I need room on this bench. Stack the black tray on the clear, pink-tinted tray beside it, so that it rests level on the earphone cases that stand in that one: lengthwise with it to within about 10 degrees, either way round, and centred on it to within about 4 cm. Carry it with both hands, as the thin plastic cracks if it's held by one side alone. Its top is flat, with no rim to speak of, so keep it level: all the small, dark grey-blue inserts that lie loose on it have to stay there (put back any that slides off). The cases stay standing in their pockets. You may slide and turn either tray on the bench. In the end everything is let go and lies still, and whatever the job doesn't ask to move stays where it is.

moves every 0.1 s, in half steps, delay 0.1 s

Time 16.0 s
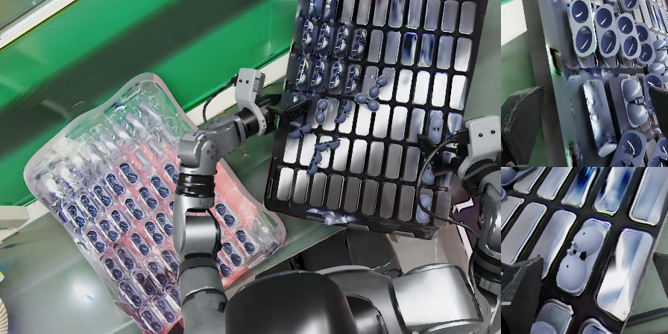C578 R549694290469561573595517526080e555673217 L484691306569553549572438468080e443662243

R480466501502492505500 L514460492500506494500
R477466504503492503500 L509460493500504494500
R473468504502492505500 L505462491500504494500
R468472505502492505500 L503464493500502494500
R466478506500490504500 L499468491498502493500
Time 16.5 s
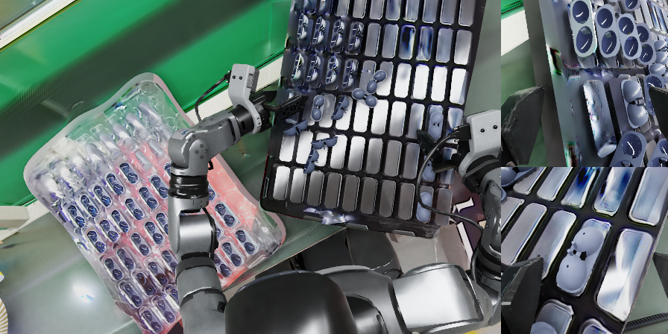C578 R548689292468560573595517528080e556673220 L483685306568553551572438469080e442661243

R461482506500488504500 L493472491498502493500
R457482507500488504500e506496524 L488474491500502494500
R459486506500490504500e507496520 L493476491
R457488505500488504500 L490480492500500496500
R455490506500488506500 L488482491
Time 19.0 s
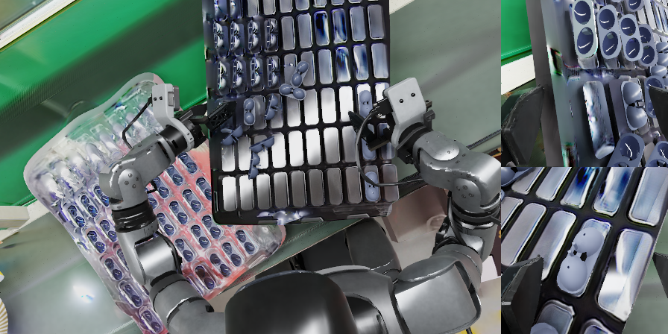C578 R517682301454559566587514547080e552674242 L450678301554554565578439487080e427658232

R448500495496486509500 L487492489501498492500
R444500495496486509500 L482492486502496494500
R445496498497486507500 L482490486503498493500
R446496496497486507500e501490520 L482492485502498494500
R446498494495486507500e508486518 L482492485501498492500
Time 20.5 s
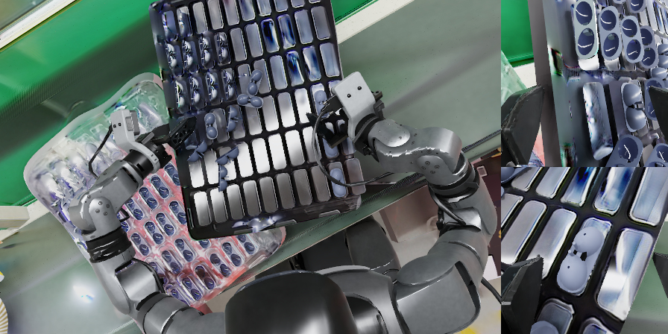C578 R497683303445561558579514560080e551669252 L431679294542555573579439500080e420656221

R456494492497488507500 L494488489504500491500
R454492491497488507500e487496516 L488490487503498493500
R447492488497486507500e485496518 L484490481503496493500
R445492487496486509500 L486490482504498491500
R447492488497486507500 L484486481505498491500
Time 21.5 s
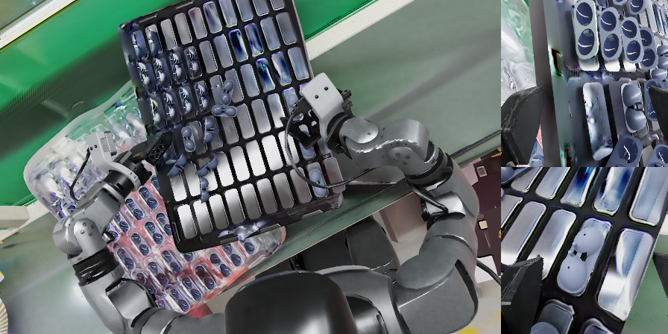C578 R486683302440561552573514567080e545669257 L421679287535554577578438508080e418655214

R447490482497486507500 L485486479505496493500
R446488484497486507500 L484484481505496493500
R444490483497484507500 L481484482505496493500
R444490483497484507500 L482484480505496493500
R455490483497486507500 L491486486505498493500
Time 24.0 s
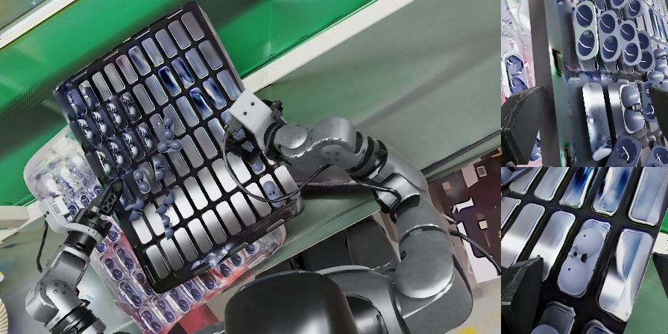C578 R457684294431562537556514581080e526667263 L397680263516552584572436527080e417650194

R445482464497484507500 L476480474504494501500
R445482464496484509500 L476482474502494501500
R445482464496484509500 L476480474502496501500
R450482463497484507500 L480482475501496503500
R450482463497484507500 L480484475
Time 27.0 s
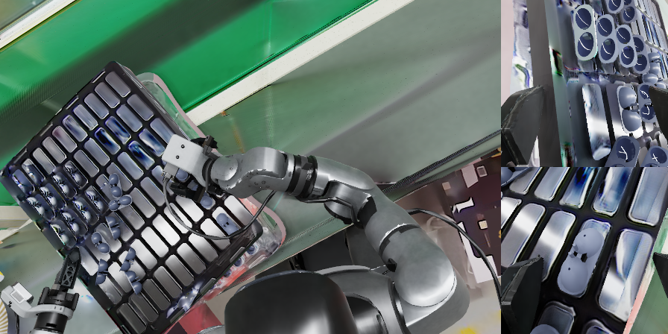C578 R429687275423561518535516592080e506662261 L378681231494549587562434542080e421646183

R475494469498490506500 L493506491495502502500
R479494472500490506500 L496506494495502502500
R479494472500492506500 L497506492495502502500
R479496471498492506500 L497504492492502503500
R479494472498492506500 L496504494492502503500
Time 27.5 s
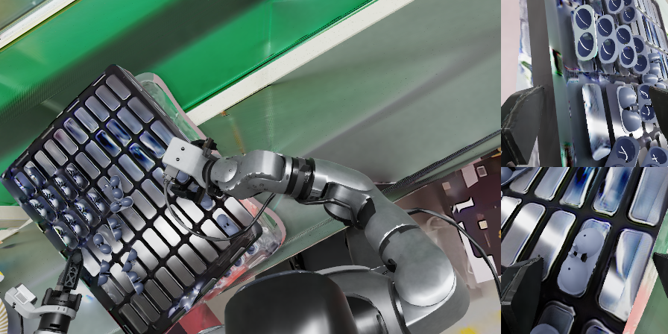C578 R428689275423562518535516592080e506662260 L377684230494549587562434542080e421648184

R479494472498492506500 L496504494494502504500
R479490472500492506500 L496502494495502502500
R479490471497492507500 L496502494495502502500
R479492471497490507500 L496504494492502503500
R479490471497490507500 L497502492492502503500
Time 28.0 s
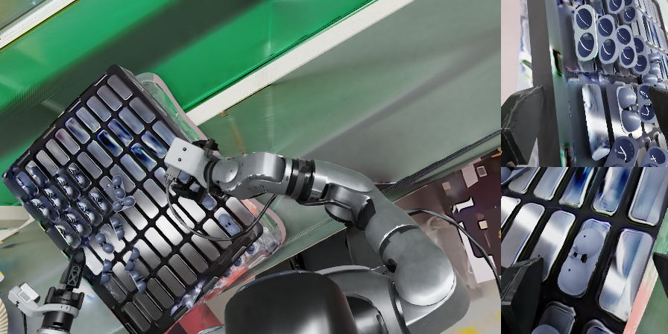C578 R428691275423561519535516592080e506663260 L377685231494548587562434541080e421649184

R481494471498490506500 L497504490493502502500
R482496469496490505500 L497508490491502501500
R484496470497490503500 L498508489491502501500
R484500468495490502500 L499512487490502498500
R486504469495490502500 L499514487490502498500
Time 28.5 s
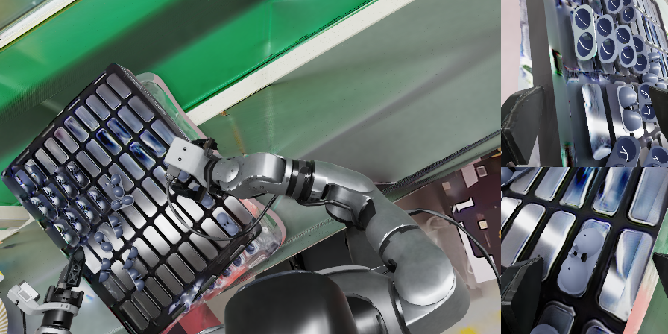C578 R427691276422560519535515592080e507663260 L377686232493547588564434540080e421649185

R488506470495490502500 L498518484490502498500
R489504468495490502500 L501516481488500498500
R488504465494490500500 L501514481486500497500
R488504465494490498500 L502514479486500497500
R490504466494490498500 L501514481486498497500
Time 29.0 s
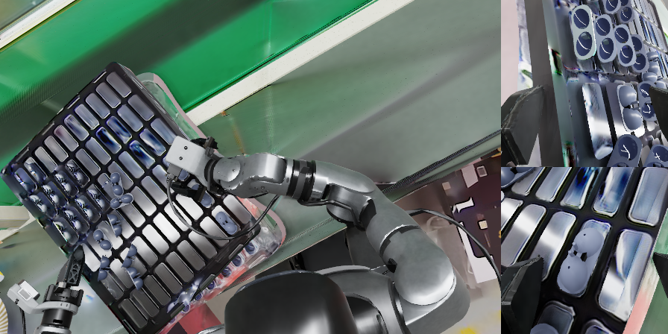C578 R427691276421558520535516592080e507664260 L376686232494546589565435538080e420650186

R490504466494490498500 L501514481486500497500
R488504463494490498500 L501514481486500497500
R490504466494490498500 L502516479486498497500
R490504466494490498500 L502514479486498497500
R490504466494490498500 L501514481486498497500
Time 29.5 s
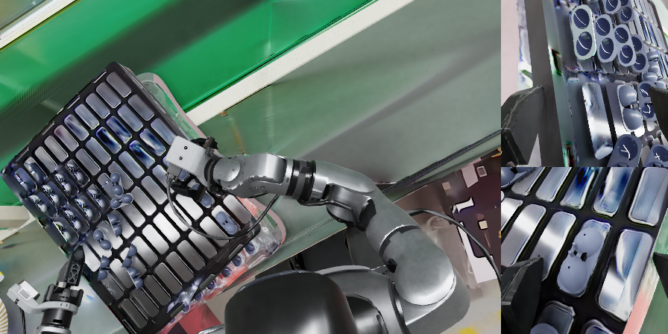C578 R427691276421558520535516592080e507664260 L376686232494546589566435538080e420650186

R490504466494490498500 L501514481487498495500
R490504464494490498500 L501514481487498495500
R490504464494490498500 L501514481487498495500
R490504466494490498500 L501514481487498495500
R491500473494490498500 L496508481486498497500
R493496480494490498500 L492502482486498497500
R495494485494490498500 L490500481486500497500
R497490492494492500500 L486500480487500499500
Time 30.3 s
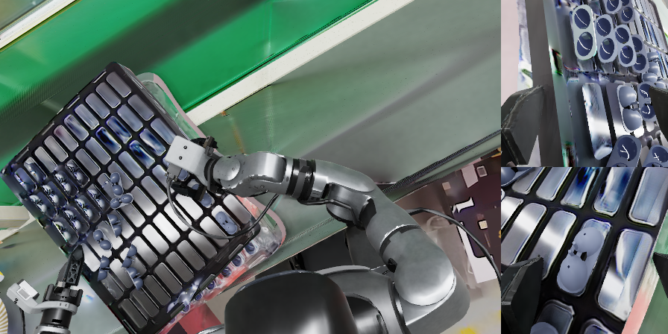C578 R427691276421559518533516593080e507663260 L376686232494546588564434539080e420649187

R500482496496494500500 L486496475487502506500
R502474501 L485488473487504512500
R503464503 L485478473486506520500
R501456509 L484474470484506524500
R504458512 L483472472484504524500
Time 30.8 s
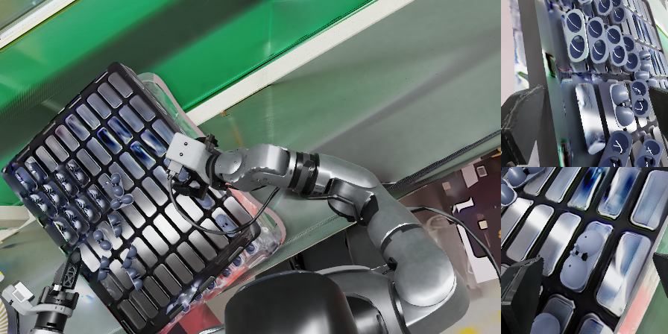C578 R428687275420559512529520594080e508662262 L377683231498546589568435535080e419648188

R508466518506504496500 L480470479488504525500
R510468519504504495500 L481470482486504525500
R511468521504504495500 L484470481487502523500
R512468520503506497500 L484470481487502523500
R512468520505506498500 L482468485487502523500
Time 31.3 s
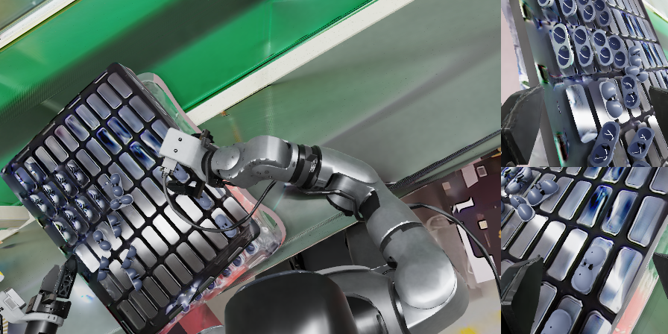C578 R429680276419558510527521594080e507659264 L377676229499546589577444530080e420644183

R510466519505506498500 L482470485488502521500
R508476518504504495500 L482482485487498516500
R507488516503504497500 L484494487487496512500
R504500517503506497500 L482502486486494509500
R504502517503506497500 L481508482484494507500
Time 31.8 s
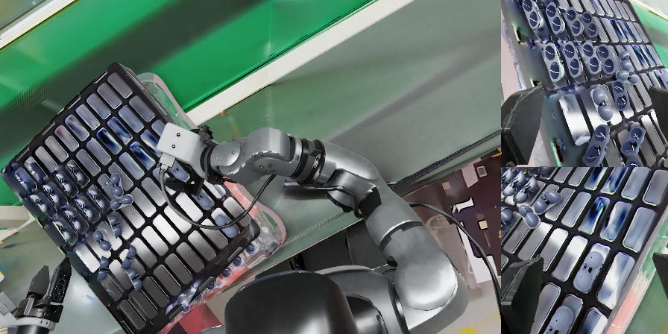C578 R430675276419558510527521594080e507657265 L377671229498545589583451526080e421642181

R503500514503506497500 L481510482485492505500
R503500514504506495500 L481512482485492505500
R503502514504506495500 L486510486488494504500
R503502510 L491506490492496503500
L494504493
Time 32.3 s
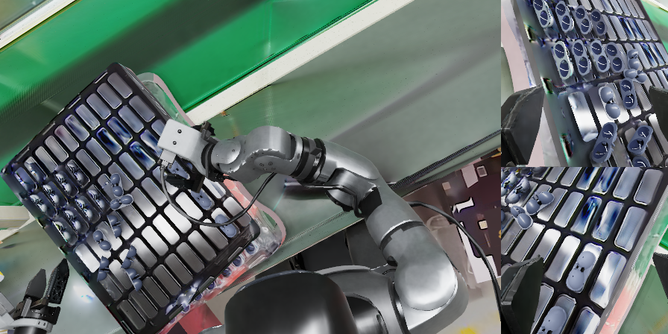C578 R431675278420559513530519594080e507657265 L375672227495549587583454531080e421641181

hold
hold
hold
hold
hold
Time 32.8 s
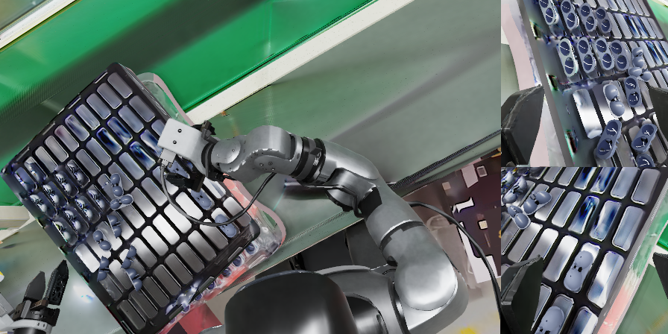C578 R431675279421559514530519594080e507657265 L375672227494550586583455532080e421641181

hold
hold
hold
hold
hold
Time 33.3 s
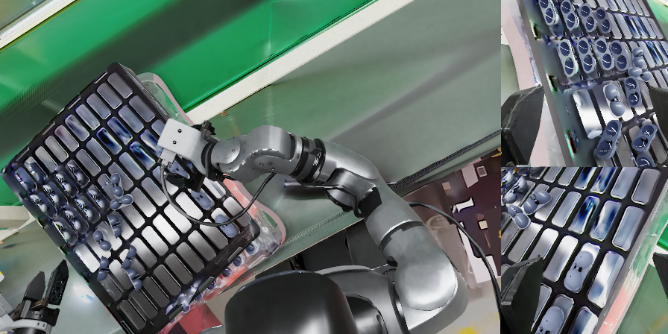C578 R431675279421559514530519594080e507657265 L375672227494550586583455532080e421641181

hold
hold
hold
hold
hold
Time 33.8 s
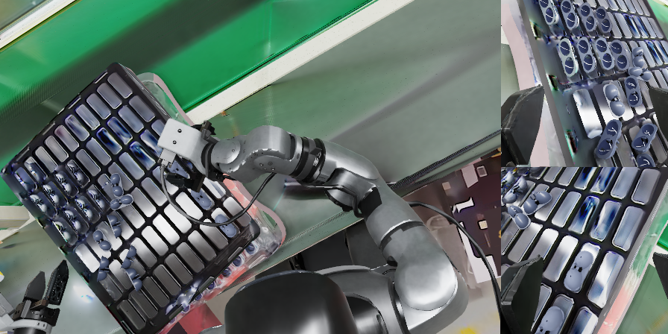C578 R431675279421559514530519594080e507657265 L375672227494550586583455532080e421641181

done
